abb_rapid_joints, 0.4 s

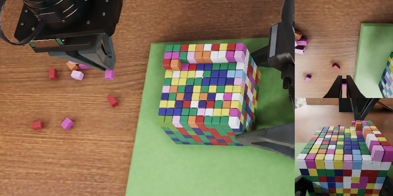R joints 15 135 48 58 -74 -28, 326 10 28, -2 99 -14, 100 2 0, 81. L joints -12 120 90 -66 4 -15, 357 166 58, -12 -4 -99, 6 -100 3, 6. Camera 25 -203 698, 37 41 -83, 18 -91 -37
T_ROB_R: MoveAbsJ [15.4,134.8,47.8,57.9,-74.1,-28.4], vmax, fine, tool0;
T_ROB_R: g_MoveTo 80.6;
T_ROB_L: MoveAbsJ [-12.2,119.8,89.6,-65.7,4.0,-15.3], vmax, fine, tool0;
T_ROB_L: g_MoveTo 6.2;

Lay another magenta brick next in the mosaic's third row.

T_ROB_R: g_MoveTo 78.4;
T_ROB_L: MoveAbsJ [-16.9,102.5,71.5,-48.7,-3.3,-20.1], vmax, fine, tool0;
T_ROB_L: g_MoveTo 3.2;
